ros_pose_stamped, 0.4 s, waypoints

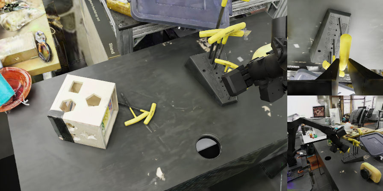R 436 -194 138, 52 4 -85, -9 100 0, 10. Camera 95 264 783, 51 -24 -83, -42 -91 0
pose: {position: {x: 0.4359, y: -0.1941, z: 0.1378}, orientation: {x: -0.044, y: 0.962, z: 0.010, w: 0.270}}
gripper: {position: 0.0099}

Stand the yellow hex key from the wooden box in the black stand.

pose: {position: {x: 0.4380, y: -0.1931, z: 0.1330}, orientation: {x: -0.042, y: 0.962, z: 0.009, w: 0.269}}
gripper: {position: 0.0000}
